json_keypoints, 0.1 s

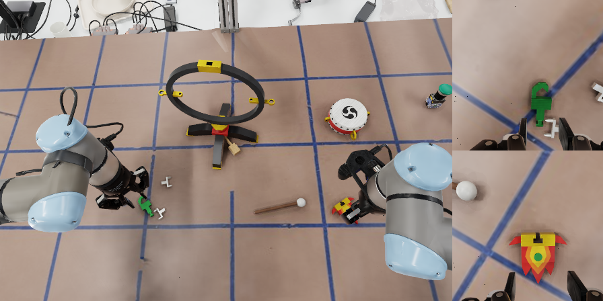R 341 -316 66, 0 0 -100, 53 -84 0, 56. L 374 247 70, -13 -11 -99, 62 -79 0, 36. Camera 188 -38 806, 40 6 -92, 0 -100 -7
{"right": {"points": [340.7, -316.7, 186.0, 320.7, -284.0, 66.1, 361.3, -348.1, 65.9]}, "left": {"points": [389.7, 259.9, 187.9, 391.1, 224.8, 69.8, 356.4, 269.0, 69.6]}}

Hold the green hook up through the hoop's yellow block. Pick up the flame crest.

{"right": {"points": [348.4, -312.2, 159.9, 328.3, -279.6, 40.0, 368.8, -343.7, 39.8]}, "left": {"points": [396.2, 261.7, 159.8, 396.4, 226.5, 41.7, 362.9, 272.0, 41.6]}}
